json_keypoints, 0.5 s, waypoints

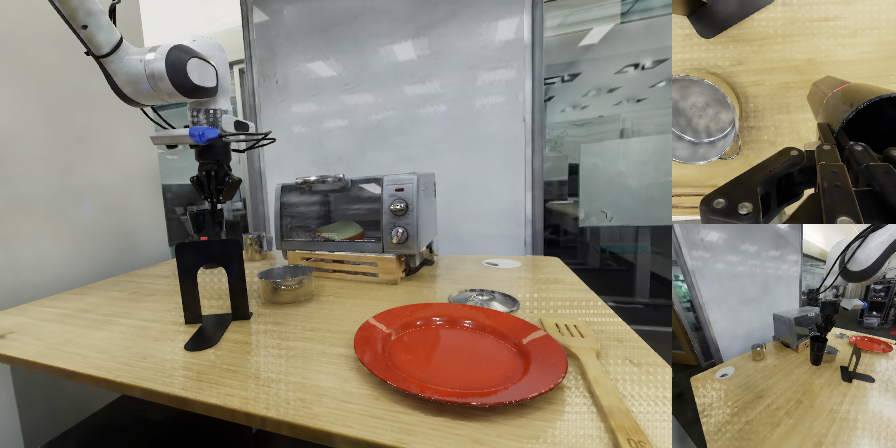R 605 87 186, 1 8 -100, -1 100 8, 5. Camera 79 -474 246, 88 46 -13, 45 -89 -7
{"arm": {"points": [604.0, 77.1, 305.5, 605.3, 74.5, 184.9, 605.1, 99.5, 187.0]}}

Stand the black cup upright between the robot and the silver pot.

{"arm": {"points": [592.4, 78.6, 319.8, 592.0, 80.9, 199.4, 591.9, 100.8, 201.5]}}
